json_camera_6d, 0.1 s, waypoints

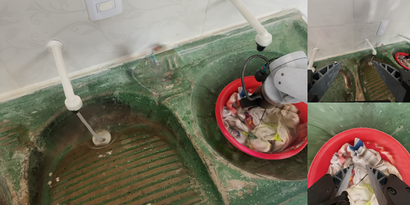R 305 8 875, 1 25 97, 96 -27 6, 34. L -324 85 407, -6 -41 91, 100 -8 2, 83. Camera 729, 0 -50 -86
{"right": {"position": [0.305, 0.008, 0.875], "rotation": [-0.274, -0.931, 0.241, 0.962, -0.269, 0.057], "gripper": 0.034}, "left": {"position": [-0.324, 0.085, 0.407], "rotation": [-0.067, -0.907, -0.416, 0.996, -0.084, 0.022], "gripper": 0.083}}

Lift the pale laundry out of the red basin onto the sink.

{"right": {"position": [0.306, 0.013, 0.879], "rotation": [-0.279, -0.925, 0.258, 0.960, -0.275, 0.055], "gripper": 0.035}, "left": {"position": [-0.324, 0.085, 0.407], "rotation": [-0.067, -0.907, -0.416, 0.996, -0.084, 0.022], "gripper": 0.083}}
